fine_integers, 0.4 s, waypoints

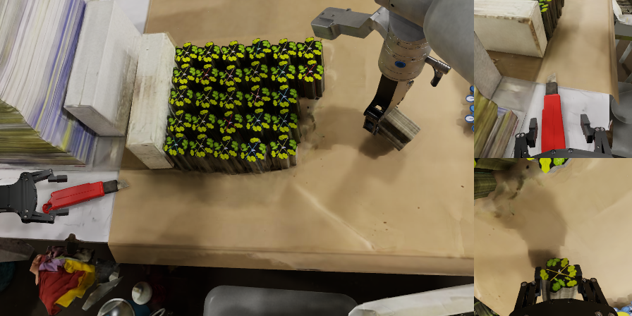R 452 -255 54, -10 10 -99, 78 -61 -14, 42. L 316 319 49, 23 -79 -57, -96 -28 0, 59. Camera 152 -195 708, 32 25 -91, 7 -97 -24
45243,-25478,5437,-27072,-13138,664,4175,31551,31868,4869,19042,-14330,9904,5862

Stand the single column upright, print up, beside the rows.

46336,-23803,7692,-23177,-13225,-4542,0,31570,31828,4896,19022,-14313,9893,5828
